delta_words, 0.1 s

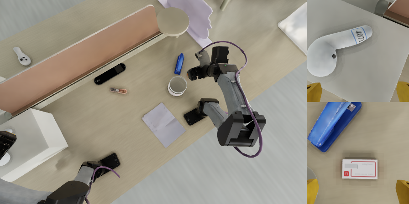R 248 714 367, -20 87 46, 92 1 38, 83. L -555 540 -32, -48 84 26, 50 3 86, 78. Camera 800, 1 97 25, 100 -1 0

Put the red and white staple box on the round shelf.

R right 3 down 21 away 4 tipaway 4 tipleft 1 close 1 L right 43 down 9 away 27 cw 9 tipright 3 open 1
